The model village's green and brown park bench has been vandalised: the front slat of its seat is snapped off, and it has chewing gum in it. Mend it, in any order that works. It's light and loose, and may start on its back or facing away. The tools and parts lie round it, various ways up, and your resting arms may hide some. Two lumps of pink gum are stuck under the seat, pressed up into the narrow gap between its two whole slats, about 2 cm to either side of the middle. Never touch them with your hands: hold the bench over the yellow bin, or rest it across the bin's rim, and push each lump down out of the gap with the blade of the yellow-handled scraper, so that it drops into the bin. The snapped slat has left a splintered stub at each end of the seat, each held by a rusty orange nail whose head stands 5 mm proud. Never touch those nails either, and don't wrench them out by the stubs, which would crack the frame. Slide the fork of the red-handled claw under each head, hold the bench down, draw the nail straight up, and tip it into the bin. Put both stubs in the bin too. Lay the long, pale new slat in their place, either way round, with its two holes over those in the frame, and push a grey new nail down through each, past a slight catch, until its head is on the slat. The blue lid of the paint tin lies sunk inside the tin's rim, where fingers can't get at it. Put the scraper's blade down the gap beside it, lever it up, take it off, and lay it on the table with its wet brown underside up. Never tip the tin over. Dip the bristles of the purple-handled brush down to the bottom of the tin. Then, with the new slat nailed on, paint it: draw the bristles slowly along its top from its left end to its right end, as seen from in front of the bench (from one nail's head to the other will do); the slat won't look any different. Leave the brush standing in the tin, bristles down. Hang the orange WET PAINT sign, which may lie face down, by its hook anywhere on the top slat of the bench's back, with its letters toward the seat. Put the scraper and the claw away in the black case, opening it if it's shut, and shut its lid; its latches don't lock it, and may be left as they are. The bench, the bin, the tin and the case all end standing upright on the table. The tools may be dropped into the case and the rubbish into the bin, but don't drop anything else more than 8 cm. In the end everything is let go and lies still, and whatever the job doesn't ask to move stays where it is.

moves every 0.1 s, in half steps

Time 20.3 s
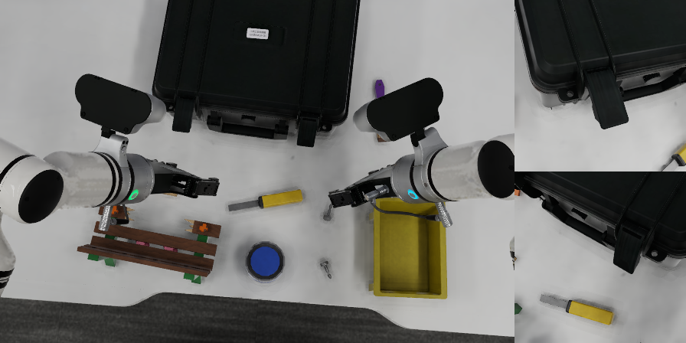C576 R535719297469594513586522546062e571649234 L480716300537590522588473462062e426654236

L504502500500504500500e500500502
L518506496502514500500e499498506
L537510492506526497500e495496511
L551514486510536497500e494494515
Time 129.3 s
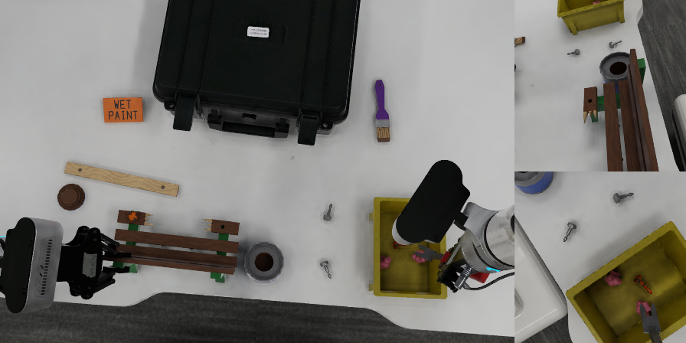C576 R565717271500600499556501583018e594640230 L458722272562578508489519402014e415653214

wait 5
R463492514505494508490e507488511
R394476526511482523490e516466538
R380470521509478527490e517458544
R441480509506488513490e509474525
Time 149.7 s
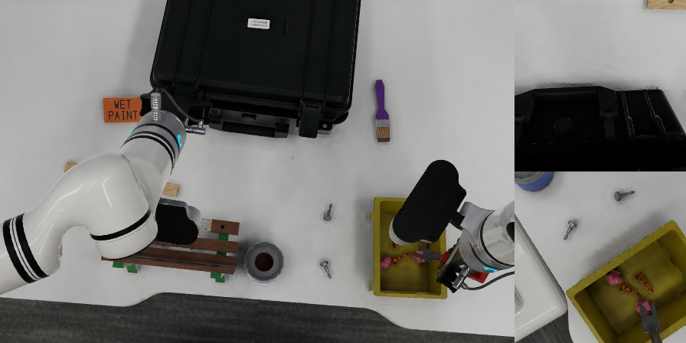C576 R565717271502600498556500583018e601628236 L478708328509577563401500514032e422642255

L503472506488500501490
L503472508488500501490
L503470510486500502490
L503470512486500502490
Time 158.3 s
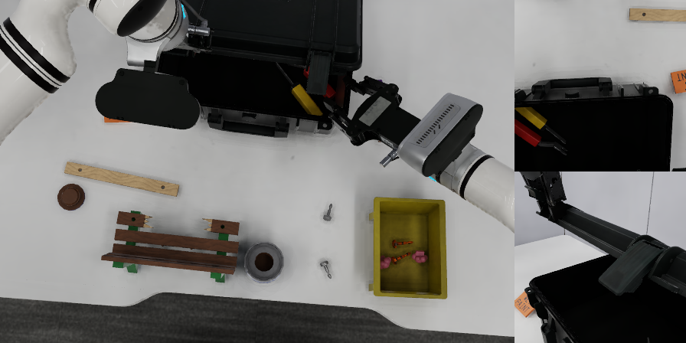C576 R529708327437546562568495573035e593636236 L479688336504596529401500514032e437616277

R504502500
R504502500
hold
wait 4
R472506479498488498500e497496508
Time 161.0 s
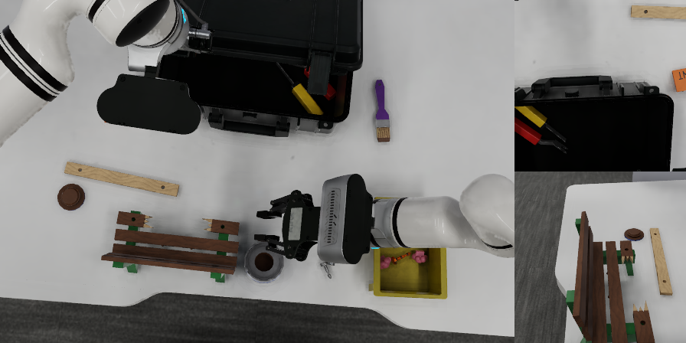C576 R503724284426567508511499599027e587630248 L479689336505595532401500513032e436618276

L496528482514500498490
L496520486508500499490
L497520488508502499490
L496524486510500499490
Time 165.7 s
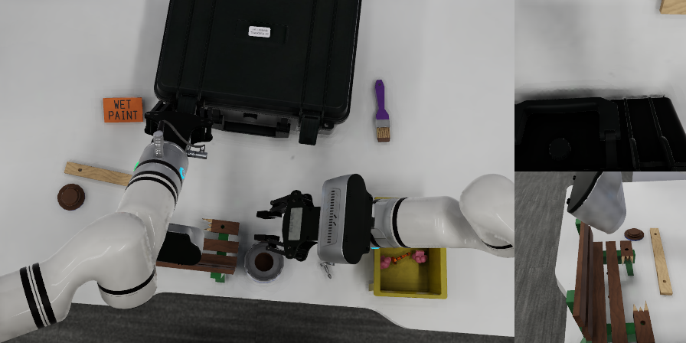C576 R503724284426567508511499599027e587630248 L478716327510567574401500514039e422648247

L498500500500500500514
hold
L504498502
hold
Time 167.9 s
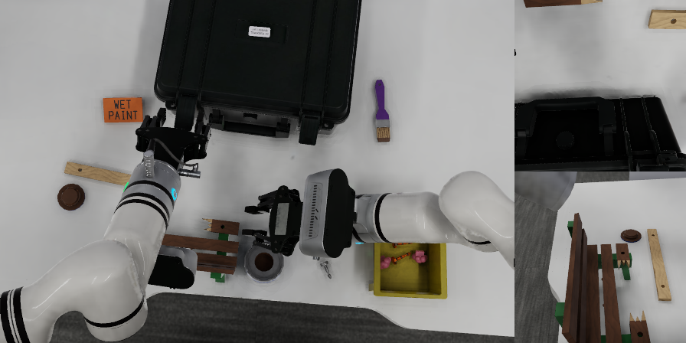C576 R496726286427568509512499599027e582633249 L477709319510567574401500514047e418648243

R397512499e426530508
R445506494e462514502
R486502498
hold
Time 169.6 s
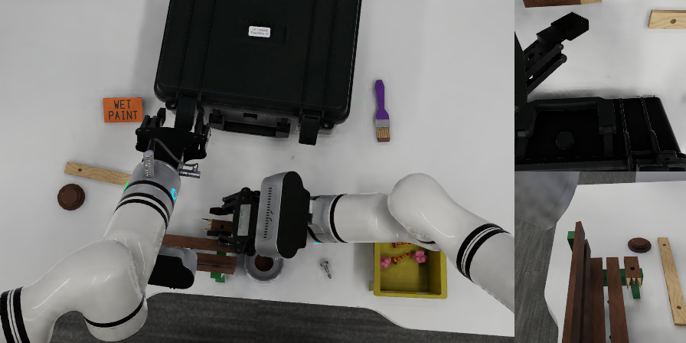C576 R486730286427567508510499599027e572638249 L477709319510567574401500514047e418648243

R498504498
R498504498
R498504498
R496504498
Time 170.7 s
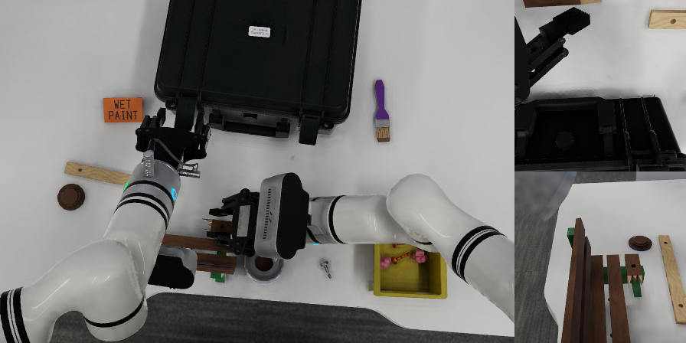C576 R486731286426567508511499599027e570639248 L477709319510567574401500514047e418648243

R500500500500500500473
R500500500500500500473
R500500500500500500484
R500500500500500500484
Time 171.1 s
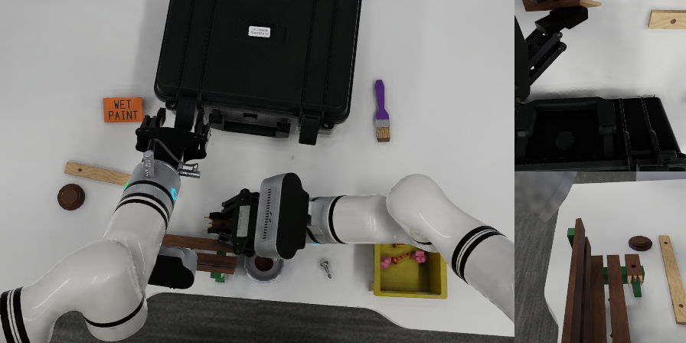C576 R486731286426567508511499599017e570639249 L477709319510567574401500514047e418648243

R500500500500500500484
hold
R500488500
R500478500
R504474504
R509476507
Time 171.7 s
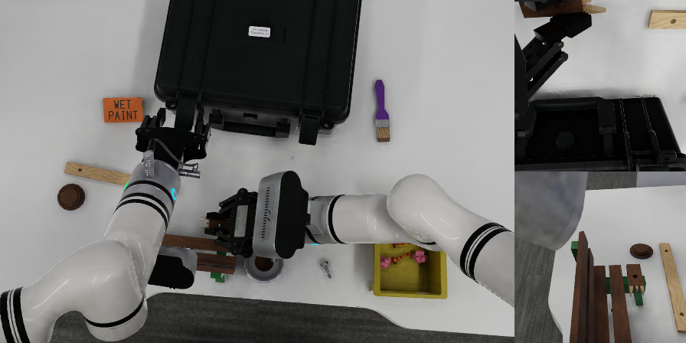C576 R485727285426567508511500599017e573637250 L477709319510567574401500514047e418648243

R507486505
R507496505
hold
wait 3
R506498499e504496502
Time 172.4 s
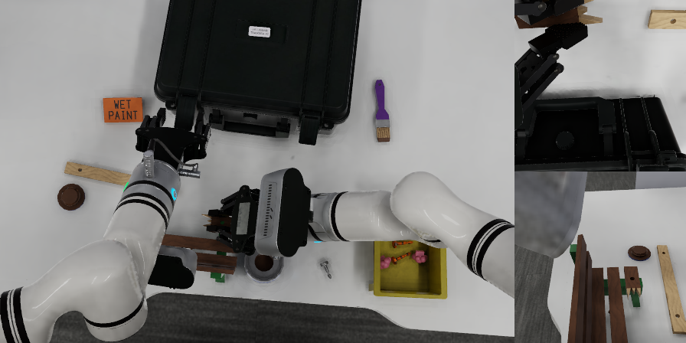C576 R486726286426567508511500599017e575635251 L477709319510567574401500514047e418648243

R519494494496498496490e513490505
R543490491489494493490e523482506
R567488488489492487490e535474506
R593490486486494479490e545466505
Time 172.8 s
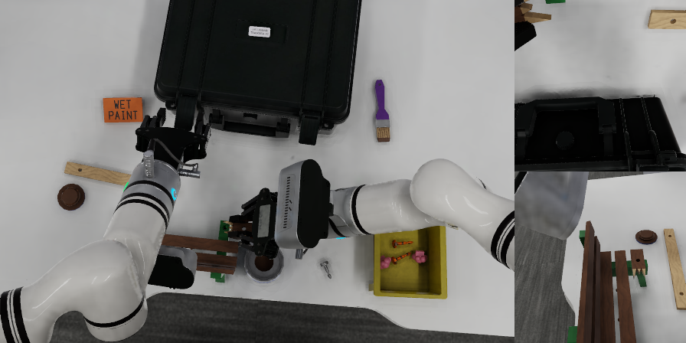C576 R496724283431572500508508599017e580631252 L477709319510567574401500514047e418648243

R617490485483494474490e549460505
R642492490484496466490e551456502
R658490494485500459490e550452500
R665488500487504457490e548452499
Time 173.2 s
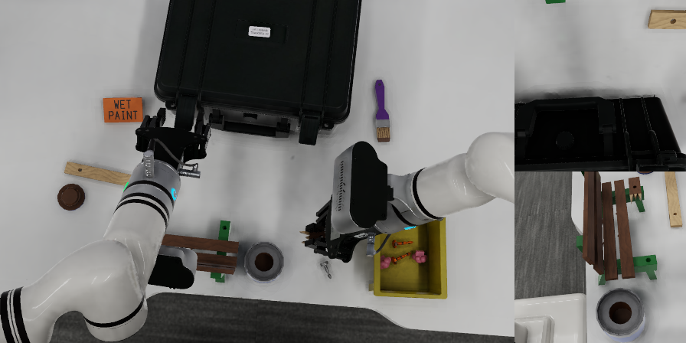C576 R524722280451586489511518598017e590623252 L477709319510567574401500514047e418648243

R662486508491508457490e542454495
R644482512496510460490e534460494
R614482511498508468490e526468495
R571486508500506480490e516480496
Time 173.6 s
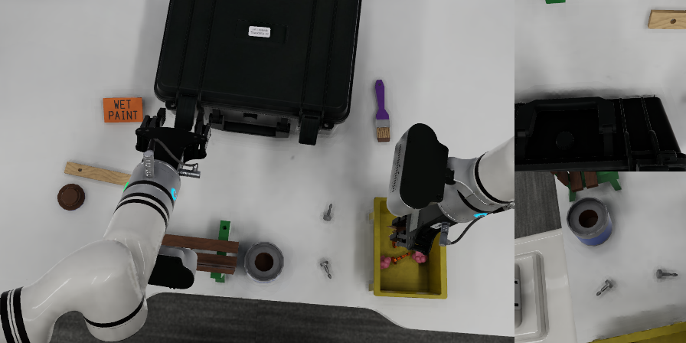C576 R549720281472595488521518596017e596616251 L477709319510567574401500514047e418648243

R528494503499502494490e506492497
R506498499
hold
hold
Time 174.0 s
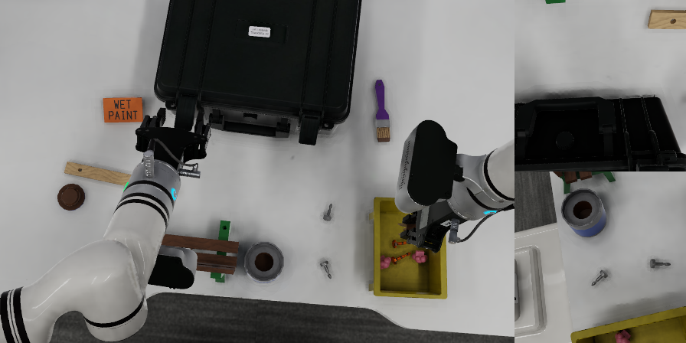C576 R552719282474596488523518596017e596615251 L477709319510567574401500514047e418648243

hold
R500514498499502494490e492510501
R496544500502510486490e476532503
R482564502504512483490e464550502
R476554501505508487490e466544502
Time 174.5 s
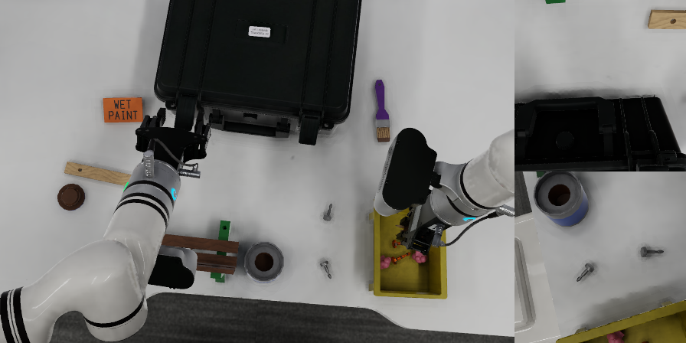C576 R552728283483598492531513594017e593620251 L477709319510567574401500514047e418648243

R480526500e480522502
R490506501
hold
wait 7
R498500500500500500514
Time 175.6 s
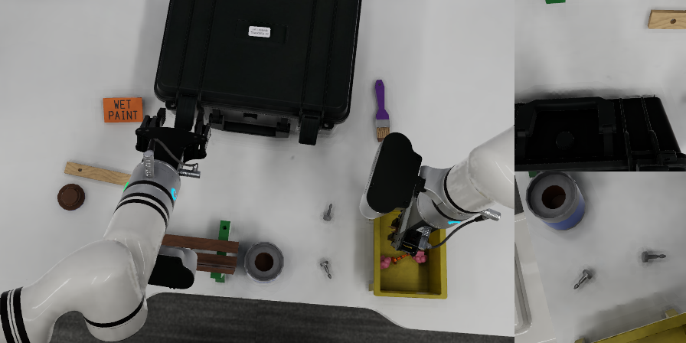C576 R550729283485599492532512594017e591622252 L477709319510567574401500514047e418648243

R500500500500500500509
R500500500500500500507
hold
hold
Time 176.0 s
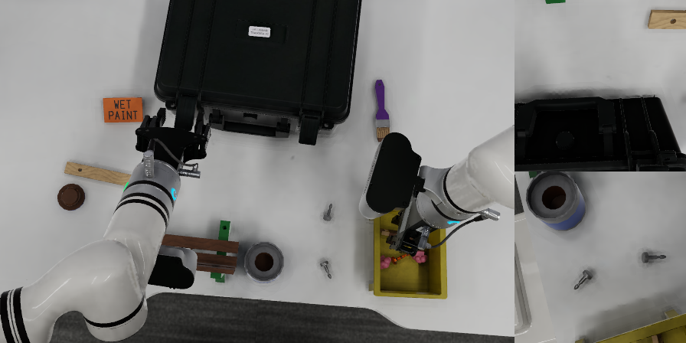C576 R550729283485599492532512594025e591622252 L477709319510567574401500514047e418648244

hold
L498494500498498496500e497494508
L493478495493492489500e483480524
L489460487488486481500e470462540
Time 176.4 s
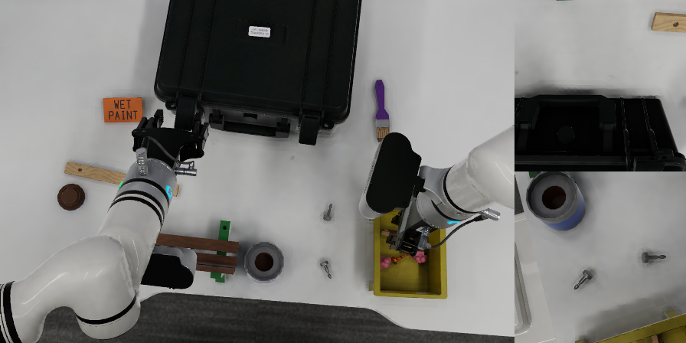C576 R550729283485599492532512594025e591622252 L476707318511569571401507509047e415645246

L485454477486486479500e463452546
L483458472484488484500e466450542
L487472477489494491500e477464529
L495486492e491484513
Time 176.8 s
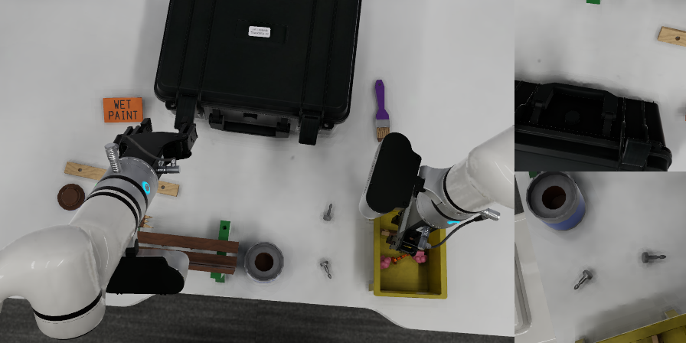C576 R550729283485599492532512594025e591622252 L473700314514574566402517501047e410637253

L498496498
hold
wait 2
L490508503496492498500e504502502
L467528508487468491500e512508499
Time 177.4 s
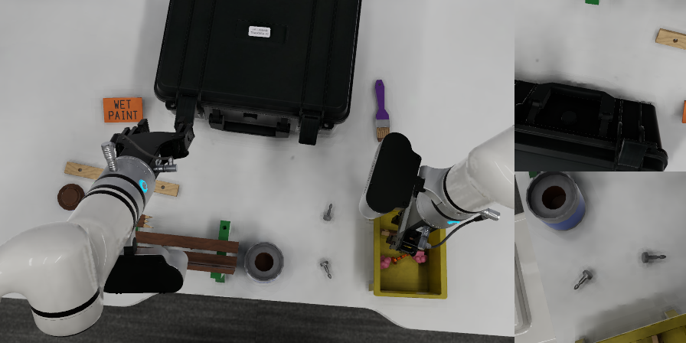C576 R550729283485599492532512594025e591622252 L471701314511576565402519495047e410638253

L439552509474440483500e522516498
L422574491461418476500e528522495
L423588462453400471500e533526492
L444592428444394466500e537526492
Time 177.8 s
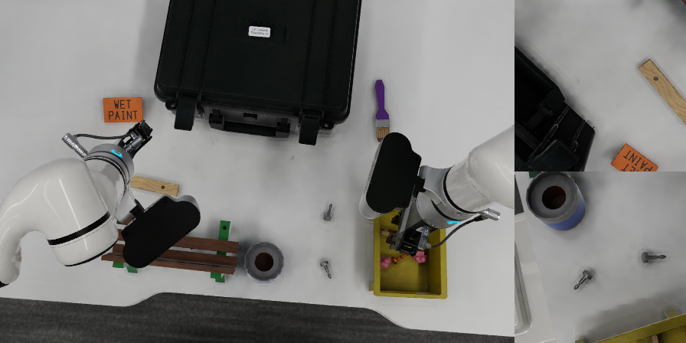C576 R550729283485599492532512594025e591622252 L457714312494589546423525441047e415641253

L475584402442396466500e535524490
L502566395446408470500e533522490
L522544405455430475500e527516491
L521522439470456483500e515510494
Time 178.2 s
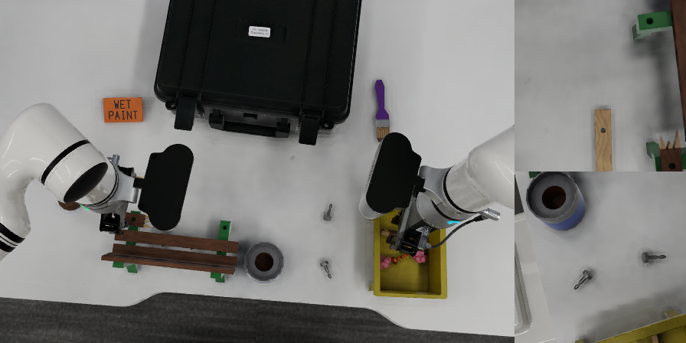C576 R550729283485599492532512594025e591622252 L456728292498600504485503401047e421645251

L511508473487482493500e508504497
L505502493
hold
hold
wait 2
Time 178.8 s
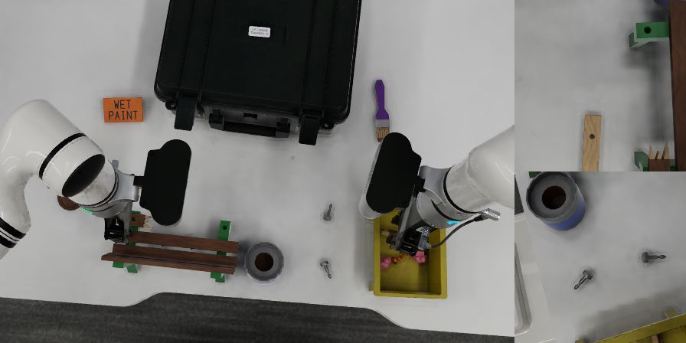C576 R550729283485599492532512594025e591622252 L457729290500600500489500401047e422646250

hold
hold
hold
L500500500500500500479
L500500500500500500478
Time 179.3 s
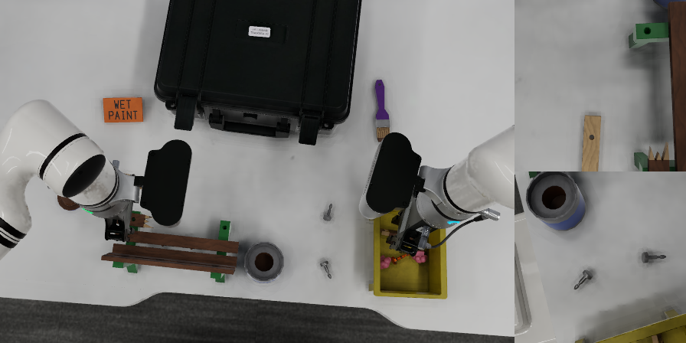C576 R550729283485599492532512594025e591622252 L457729289500600500489500401040e422646250

L500500500500500500486
hold
hold
hold
L500504500
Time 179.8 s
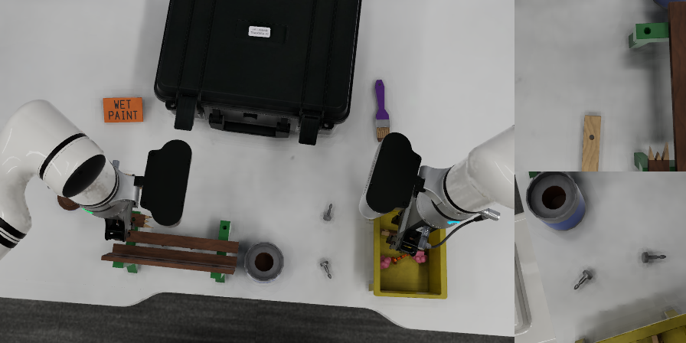C576 R550729283485599492532512594025e591622252 L457729289500600500489500401026e422646250

L500506500
L500508500
L500508500
L500508500
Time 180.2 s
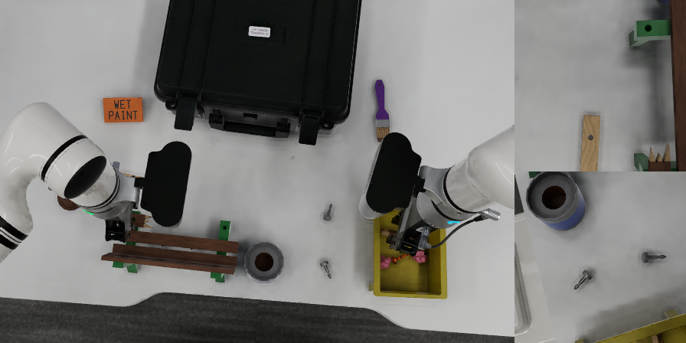C576 R550729283485599492532512594025e591622252 L457730289500600500489500401026e422646250

L502504502
L502504502
L502504502
L500506502
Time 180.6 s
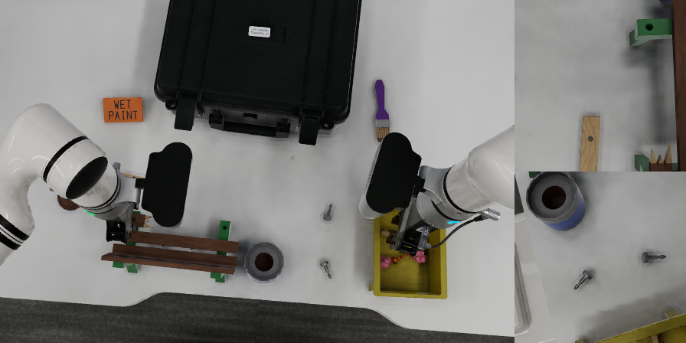C576 R550729283485599492532512594025e591622252 L457731289500600500489500401026e422646250

L500506502
L500508502
L500508502
L500510502
L500510502
L500510502e494496505
L500510502e494496505
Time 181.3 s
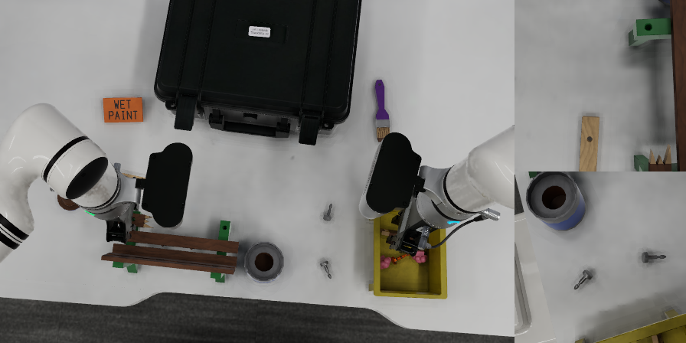C576 R550729283485599492532512594025e591622252 L457731289500600500489500401025e422646250

L500510502
L500510502
L500510502
L500510502
L500510502
L500510502
L500510502
L500510502
L500510502
L500510502
L500510502
L500498502
L500486502
